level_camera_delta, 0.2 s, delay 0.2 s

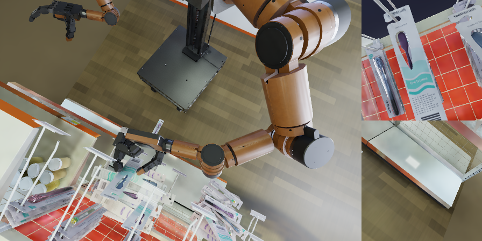R -716 885 695, -32 71 -63, 86 -5 -50, 150, tips -94 -46 167, -185 -207 114, -161 -231 111, -37 -90 44, -19 -109 35. L -187 635 -69, -32 12 -94, -89 -37 26, 45, tips -92 74 149, -110 132 149, -75 138 148, -37 90 42, -18 109 35. Base. Head 24 29. Camera 1605, 0 98 18, 100 0 0

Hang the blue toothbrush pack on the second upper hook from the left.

R500500500500500500500t500500500i500500500m500500500r500500500l500500499 L508497512488510497499t500499501i500500499m500500500r500500501l500500501 B500500500
